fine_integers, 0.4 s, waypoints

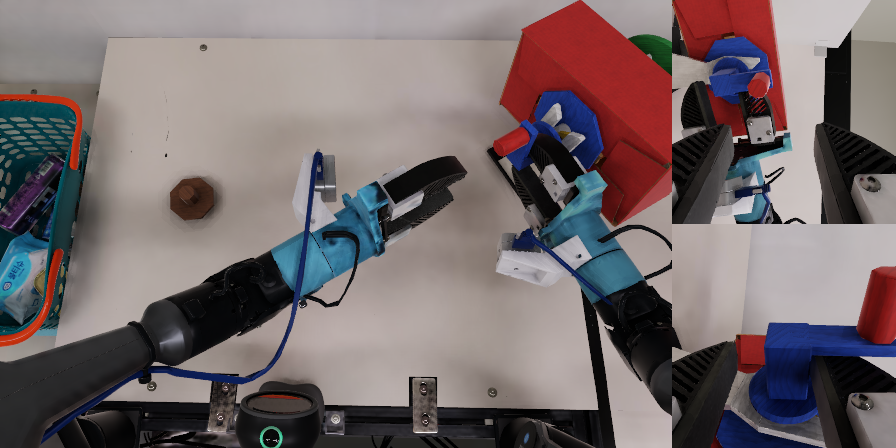R 357 -267 148, 92 32 -23, 20 13 97, 47. L 290 -142 227, 51 -86 1, 4 4 100, 54. Camera 110 -32 700, 27 1 -96, 1 -100 -1
35659,-26717,14807,11127,16790,12667,4721,28989,-14237,22661,14999,4591,3846,5352

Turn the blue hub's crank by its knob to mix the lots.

31339,-28497,17132,11202,16643,12597,4762,28979,-14267,22669,15003,4608,3838,5368
